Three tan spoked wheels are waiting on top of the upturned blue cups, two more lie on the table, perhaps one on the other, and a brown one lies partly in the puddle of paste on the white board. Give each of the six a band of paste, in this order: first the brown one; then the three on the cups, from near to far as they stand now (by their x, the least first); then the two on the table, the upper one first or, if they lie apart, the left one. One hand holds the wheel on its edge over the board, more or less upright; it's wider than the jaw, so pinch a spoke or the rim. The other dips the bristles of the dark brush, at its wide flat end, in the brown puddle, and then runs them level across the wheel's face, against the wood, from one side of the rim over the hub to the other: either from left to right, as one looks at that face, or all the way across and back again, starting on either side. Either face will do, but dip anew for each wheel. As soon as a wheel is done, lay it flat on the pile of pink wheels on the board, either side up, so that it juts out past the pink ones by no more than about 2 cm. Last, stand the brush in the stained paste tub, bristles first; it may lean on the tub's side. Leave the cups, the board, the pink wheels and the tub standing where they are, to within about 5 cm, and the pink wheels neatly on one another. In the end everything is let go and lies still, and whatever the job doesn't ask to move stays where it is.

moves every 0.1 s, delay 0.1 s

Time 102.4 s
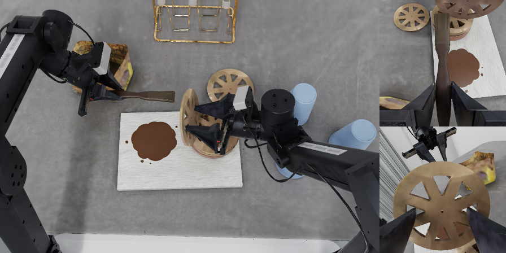C568 R499678329403514520524544587066 L460679345565575492492496400020

R496492494504496506490 L507499501500503495490
R496492493504496506490 L508498500500503495490
R496492492505496506490 L509498501499502495490
R497492494504496504490 L507500500499502496490
R498494496503497502490 L506501499499501497490
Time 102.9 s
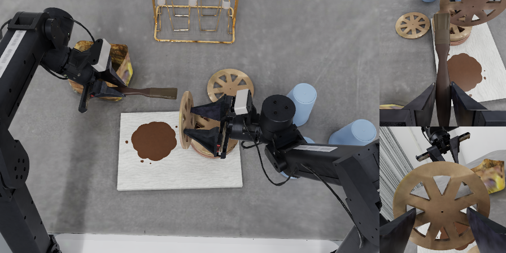C568 R498677327402507516517541589066 L462678346569572491489498401020

R499495498 L504501499
R500496499 L503501499
R499496498 L503501499
R499495498 L503501498
R500496499 L503501499
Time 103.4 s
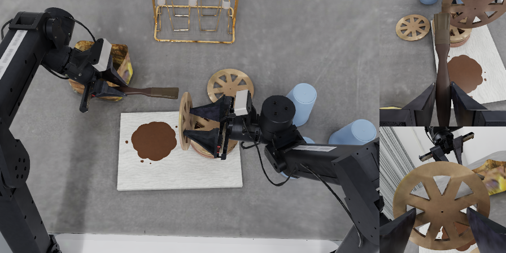C568 R498677326401507515516541590066 L463678346570571491489498401020

R500497500 L502501499
R500497500
R500498500
hold
hold
